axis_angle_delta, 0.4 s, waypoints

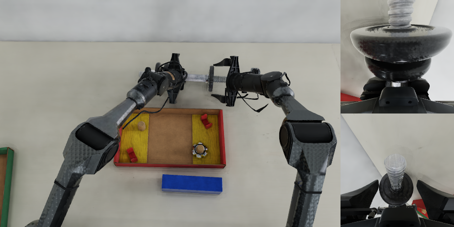R 539 -165 51, 45 60 -66, -84 3 -55, 99. L 551 -42 48, 56 -40 -73, 79 -3 62, 24. Camera 11 0 909, 42 0 -91, 2 -100 1

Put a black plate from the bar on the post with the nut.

right position: 0.7 1.4 -0.1; rotation: -0.24 -0.74 -0.63 1.1; gripper: 9.9
left position: 0.1 0.0 0.5; rotation: -0.02 -0.62 -0.79 0.8; gripper: 0.0
